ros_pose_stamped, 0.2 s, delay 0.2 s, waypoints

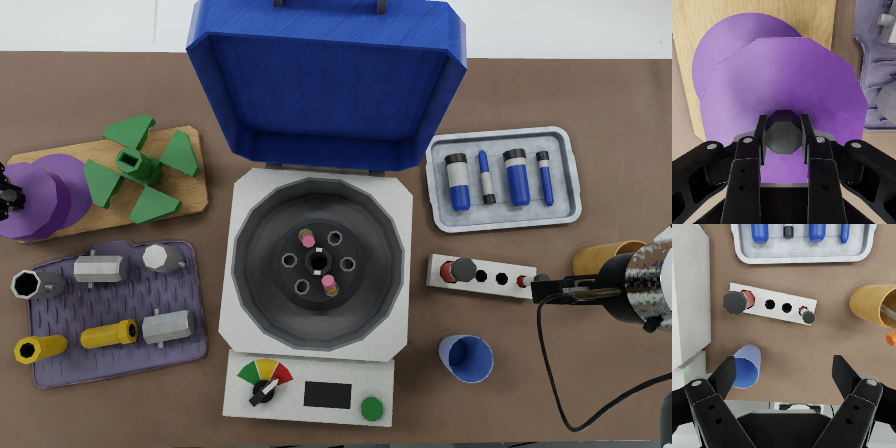R 449 -318 271, 0 0 -100, 7 -100 0, 88. L 604 553 115, -2 1 -100, -98 -19 2, 29. Camera 444 9 851, 16 -2 -99, 0 -100 2
right_pose: {position: {x: 0.4486, y: -0.3176, z: 0.2706}, orientation: {x: -0.999, y: -0.033, z: 0.000, w: 0.002}}
right_gripper: {position: 0.0876}
left_pose: {position: {x: 0.6040, y: 0.5527, z: 0.1145}, orientation: {x: 0.772, y: -0.635, z: -0.009, w: 0.004}}
left_gripper: {position: 0.0291}

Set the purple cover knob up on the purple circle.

right_pose: {position: {x: 0.4492, y: -0.3177, z: 0.2705}, orientation: {x: -0.999, y: -0.036, z: 0.003, w: 0.001}}
left_pose: {position: {x: 0.6331, y: 0.5546, z: 0.0946}, orientation: {x: 0.766, y: -0.643, z: -0.002, w: 0.002}}
left_gripper: {position: 0.0002}
